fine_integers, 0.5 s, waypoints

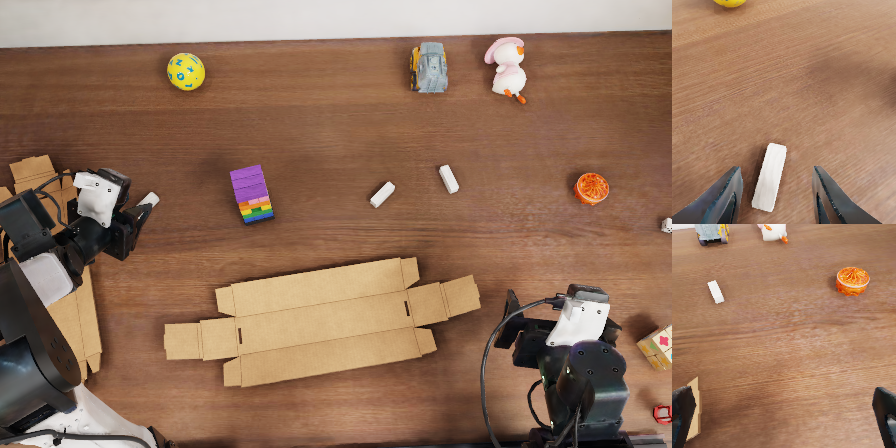R 212 -267 117, 88 -11 -47, -15 -99 -4, 100. L 410 337 51, 73 -40 -55, -48 -88 1, 41. Camera 33 30 896, 37 -1 -93, -3 -100 0
21238,-26740,11659,26496,-2347,15954,9960,40990,33668,5106,24941,-6239,13387,4102

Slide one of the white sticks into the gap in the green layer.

21241,-26741,11682,26491,-2350,15963,9960,40696,35146,2731,23948,-8906,12233,4032
